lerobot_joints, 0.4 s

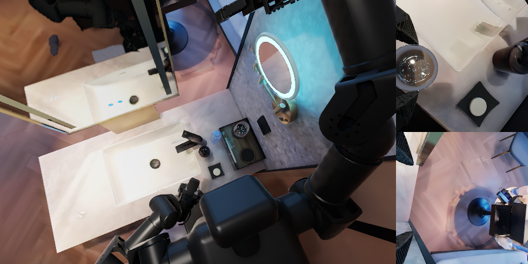R joints -152 -12 152 -39 -154 79 3, 595 -215 716, 53 11 -84, 17 -99 -3, 95. L joints 7 53 -51 -138 57 58 41, 144 96 77, 26 -26 -93, -71 -71 0, 71. Camera 179 51 1207, 22 -8 -97, -36 -93 0
{"right_j1.pos": -152.2, "right_j2.pos": -12.2, "right_j3.pos": 151.6, "right_j4.pos": -39.3, "right_j5.pos": -153.6, "right_j6.pos": 79.3, "right_j7.pos": 2.8, "right_grip.pos": 100, "left_j1.pos": 6.9, "left_j2.pos": 52.8, "left_j3.pos": -50.9, "left_j4.pos": -137.6, "left_j5.pos": 56.9, "left_j6.pos": 58.4, "left_j7.pos": 41.1, "left_grip.pos": 75}

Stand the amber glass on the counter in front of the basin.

{"right_j1.pos": -152.2, "right_j2.pos": -12.2, "right_j3.pos": 151.6, "right_j4.pos": -39.3, "right_j5.pos": -153.6, "right_j6.pos": 79.3, "right_j7.pos": 2.8, "right_grip.pos": 100, "left_j1.pos": 6.6, "left_j2.pos": 52.4, "left_j3.pos": -51.5, "left_j4.pos": -136.7, "left_j5.pos": 56.1, "left_j6.pos": 57.9, "left_j7.pos": 40.5, "left_grip.pos": 58}
